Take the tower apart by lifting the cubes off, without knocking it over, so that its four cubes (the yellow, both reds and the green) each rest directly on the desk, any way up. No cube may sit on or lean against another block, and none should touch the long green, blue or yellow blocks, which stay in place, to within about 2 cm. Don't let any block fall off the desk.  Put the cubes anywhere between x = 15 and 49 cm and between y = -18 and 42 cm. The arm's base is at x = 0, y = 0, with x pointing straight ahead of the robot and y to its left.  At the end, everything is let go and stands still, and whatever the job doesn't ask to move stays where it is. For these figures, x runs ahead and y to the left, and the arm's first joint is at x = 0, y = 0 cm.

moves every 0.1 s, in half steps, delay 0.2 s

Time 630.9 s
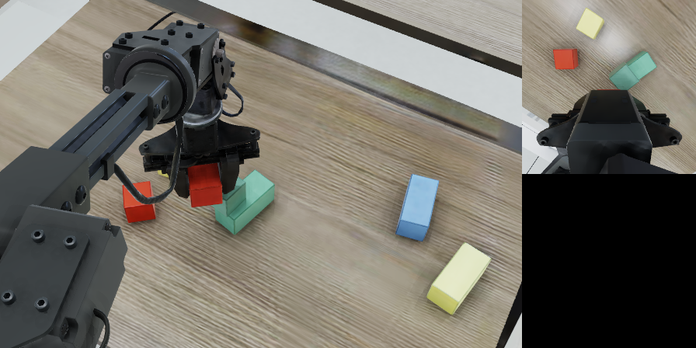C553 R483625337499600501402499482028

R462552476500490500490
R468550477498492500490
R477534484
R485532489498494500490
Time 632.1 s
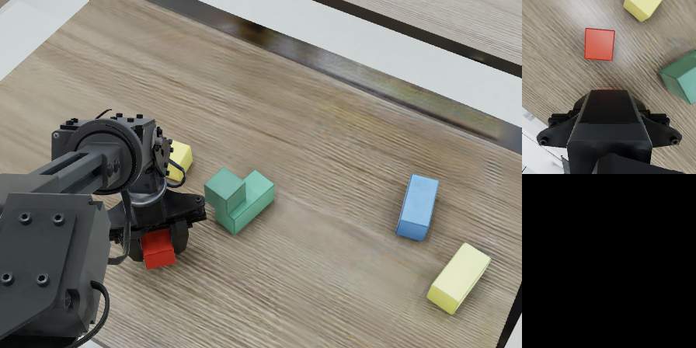C553 R474640332499600503403500474028

R495514491496496502523
R494510495498498500523
R494508495498498500520
R495508493
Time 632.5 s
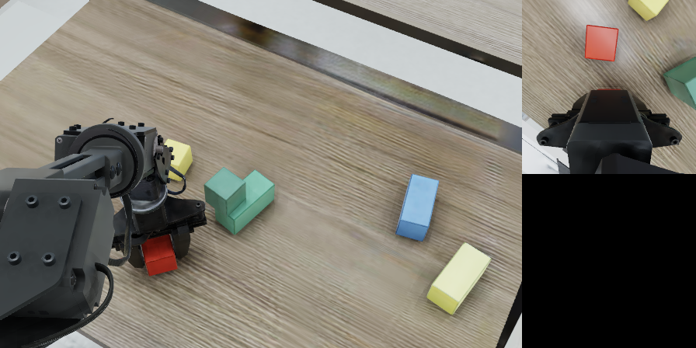C553 R474642332499600502404500472047

R495508493
R495508493
R498506498
R498502498
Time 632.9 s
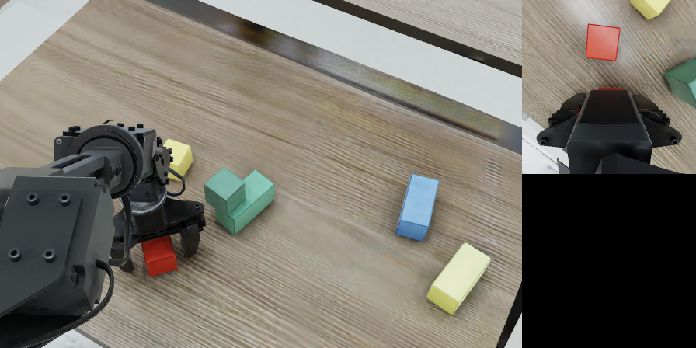C553 R473642331499600502404500471050

hold
hold
hold
hold
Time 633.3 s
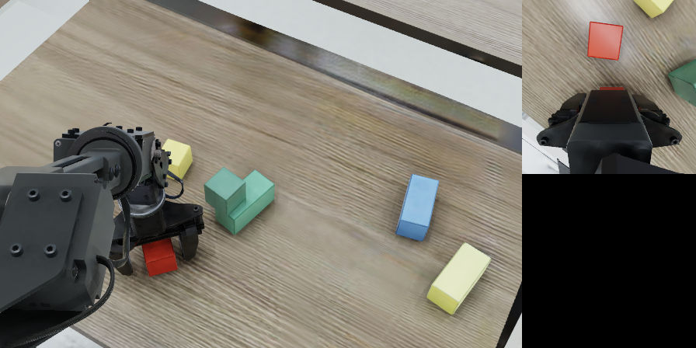C553 R473643331499600501404500471050

R500482502500494500500
R501464506500488500500
R507438509500476500500
R513418515504466500500
R533426531506464501500
R550444543506466501500
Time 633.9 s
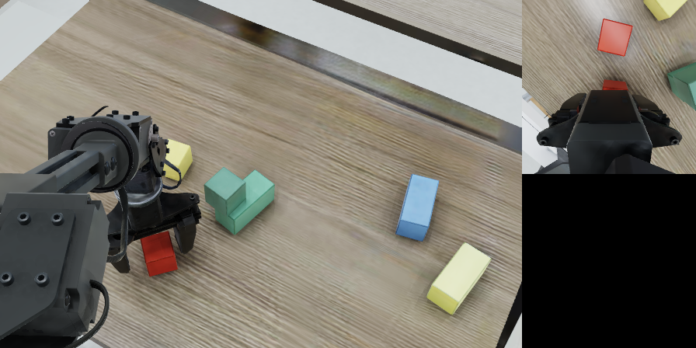C553 R473634331499600498411498454050

R556470542502476500500
R549490535500482500500
R540502526498486500500
R534500521500490500500
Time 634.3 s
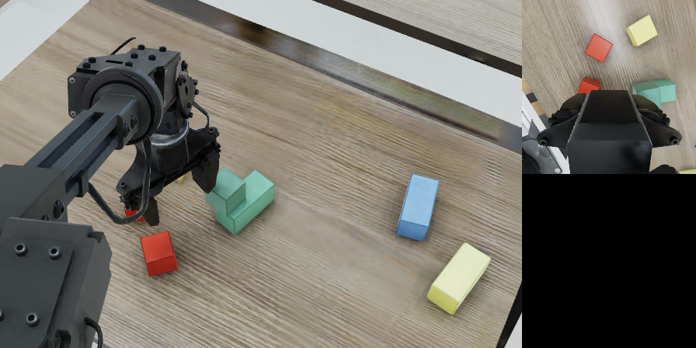C553 R481627339499600502424500434050

R527498517500494500500
R523498512500492500500
R521498510498490500500
R519498510500492500500
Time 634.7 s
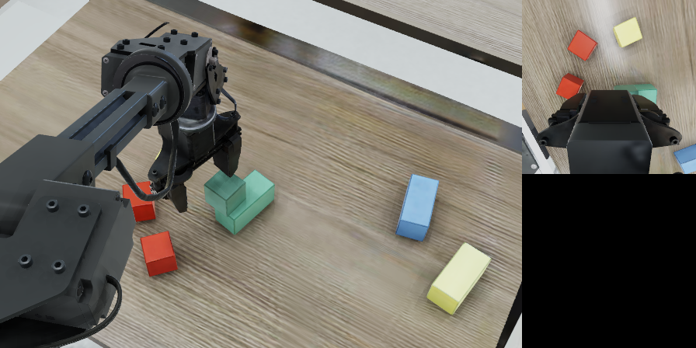C553 R485627342499600502430501428050

R519498510500492500500
R519498510500490500500
R521498512500490500500
R516498506
